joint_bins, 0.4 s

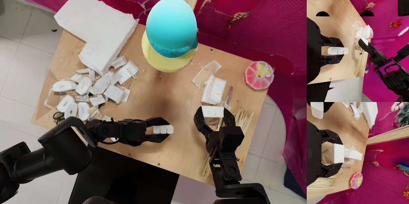R joints 28 -21 -5 -146 -25 65 -1, 373 -213 65, 67 21 -71, 30 -95 0, 74. L joints 9 27 -39 -138 -13 56 -38, 253 -78 63, 25 -73 -64, -95 -32 0, 28. Camera 309 -18 749, 3 2 -100, 32 -95 0

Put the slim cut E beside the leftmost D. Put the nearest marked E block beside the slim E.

128 128 128 128 128 128 128 146 147 162 149 112 142 102 110 35
